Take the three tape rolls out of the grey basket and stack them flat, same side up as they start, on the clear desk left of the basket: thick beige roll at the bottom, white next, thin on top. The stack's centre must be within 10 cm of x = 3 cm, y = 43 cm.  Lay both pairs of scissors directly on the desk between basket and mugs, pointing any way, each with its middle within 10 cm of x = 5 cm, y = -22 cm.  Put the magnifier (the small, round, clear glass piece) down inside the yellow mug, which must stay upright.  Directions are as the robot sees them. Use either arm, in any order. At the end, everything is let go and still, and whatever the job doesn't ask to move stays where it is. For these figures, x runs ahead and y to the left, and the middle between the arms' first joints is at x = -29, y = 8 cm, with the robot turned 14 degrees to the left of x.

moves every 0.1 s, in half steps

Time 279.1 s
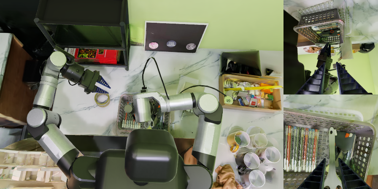C571 R520766325511596526599486507030e575689310 L466739342575562477529501596027e408702295

R559380515502506510490e580416469
R568386507500506510490e586418457
R581394501502508510490
R590402495502508510490
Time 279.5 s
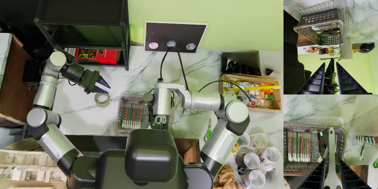C571 R536743326506597525600494502030e593676301 L466739342575562477529501596027e408702295

R599414488502508510490
R607424482502510512490
R616442477502512512490e603476386
R621454474502512512490e595484373
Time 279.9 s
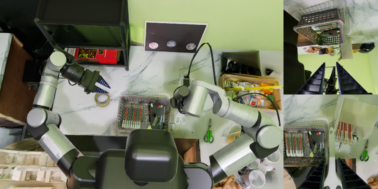C571 R559729322499597526600502494030e614671280 L466739342575562477529501596027e408702295

R623474470502512512490
R624492465502512512490
R622522464502512512490
R618544464502512512490
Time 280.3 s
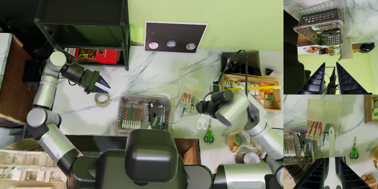C571 R584729316492596529599511488030e627671251 L466739342575562477529501596027e408702295

R604576467500512510490
R589596473500512510490
R562618482499512508490
R541630489499512508490
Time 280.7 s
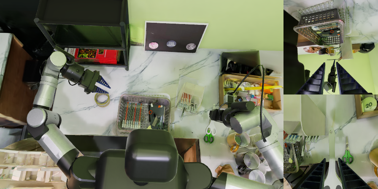C571 R600750313488594532596519480030e627671234 L466739342575562477529501596027e408702295

R514634498499506508490
R503634506501508508490
R487632508499506508490
R485628509499504506490
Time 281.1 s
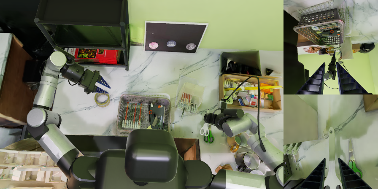C571 R600777316485593534594524477030e629674242 L466739342575562477529501596027e408702295

R489602510
R495578505
R499548504
R500532500
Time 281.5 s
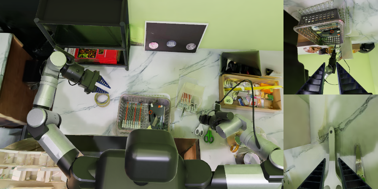C571 R599791318484593534594525476030e630679252 L466739342575562477529501596027e408702295

R502514500500500500514
R500504498500500500512
R502500500500500500510
hold
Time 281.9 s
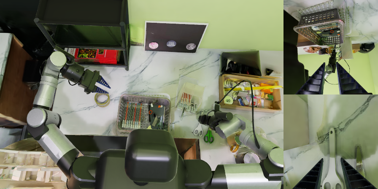C571 R599792318484593534594525476041e630679253 L466739342575562477529501596027e408702295

hold
hold
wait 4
R501476496
R503452491
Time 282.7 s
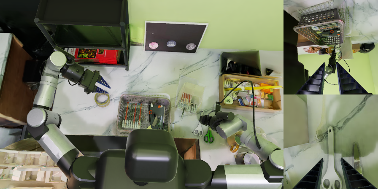C571 R600789317484593533594525475041e630678250 L466739342575562477529501596027e408702295

R516424487499510494500
R531412477498520490500
R546412470497534484500
R557418464494546479500
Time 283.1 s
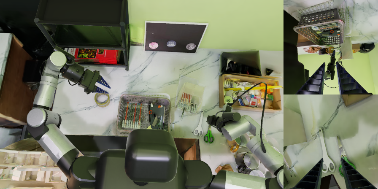C571 R609772310500595532588515455041e628672238 L466739342575562477529501596027e408702295

R559422464496546476500
R561424464496544476500
R550440469497532484500
R537454478498520490500
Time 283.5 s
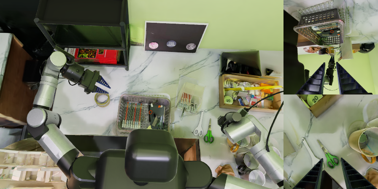C571 R620759302521594525573501432041e626669230 L466739342575562477529501596027e408702295

R518476487499510494500
R504490501
hold
hold
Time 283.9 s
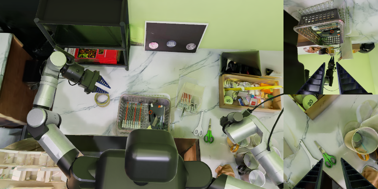C571 R622757301524594524571500430041e625669229 L466739342575562477529501596027e408702295

hold
hold
hold
hold
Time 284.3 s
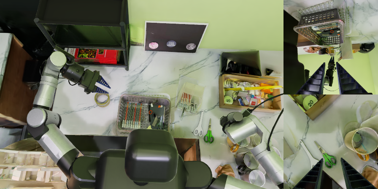C571 R622757302524594524571500430041e625669229 L466739342575562477529501596027e408702295

hold
hold
hold
hold
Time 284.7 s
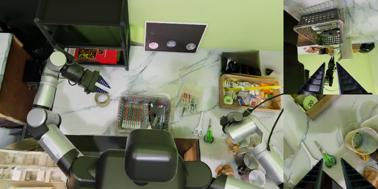C571 R622757302524594524571500430041e625669229 L466739342575562477529501596027e408702295

hold
hold
hold
hold
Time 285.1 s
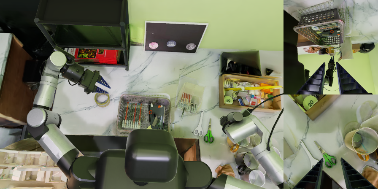C571 R622757302524594524571500430041e625669229 L466739342575562477529501596027e408702295

done
